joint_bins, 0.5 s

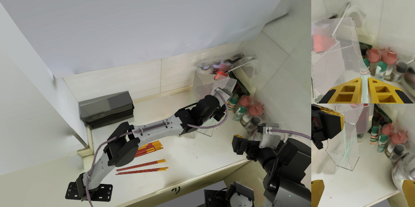R joints -24 29 58 -63 -19 -12, 175 -325 280, 84 0 -54, -1 -100 -1, 94. L joints -61 132 116 1 -13 -5, 362 -262 244, 66 -71 -24, -73 -68 2, 5. Camera -98 12 875, 56 3 -83, 6 -100 0

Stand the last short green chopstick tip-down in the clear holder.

128 128 128 128 128 128 255 126 127 88 167 124 128 0
